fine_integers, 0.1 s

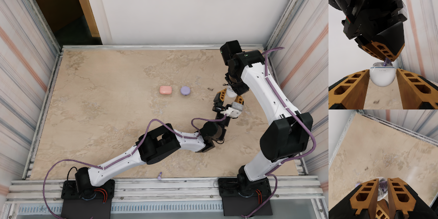R 344 -290 213, 30 -35 -89, -88 -46 -12, 15. L 329 -264 182, 85 -35 38, -29 -93 -21, 49. Camera -177 17 950, 49 -1 -87, -2 -100 1
34383,-28978,21312,24765,-15482,6856,1484,32948,-26367,18247,15914,-5100,24963,4911

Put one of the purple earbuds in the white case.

33950,-28674,21069,24704,-15395,6755,1148,33000,-26564,18070,15978,-5237,24950,627
